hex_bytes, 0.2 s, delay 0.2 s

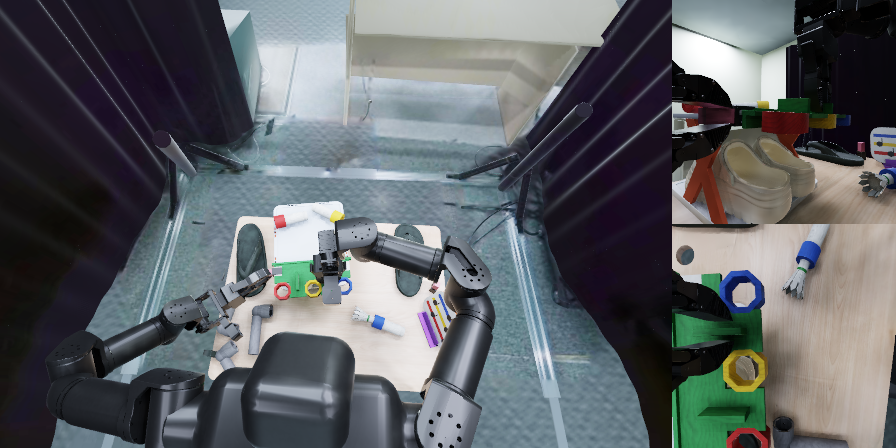R -10 1043 319, 0 100 -1, -100 0 -8, 22. L -208 1065 339, 82 -2 58, 1 100 1, 18. Camera 1233, 1 90 44, 100 -1 0

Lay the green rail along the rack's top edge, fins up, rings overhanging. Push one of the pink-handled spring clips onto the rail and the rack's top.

81B69C7A679F75175FA5A800800800800800800FFF
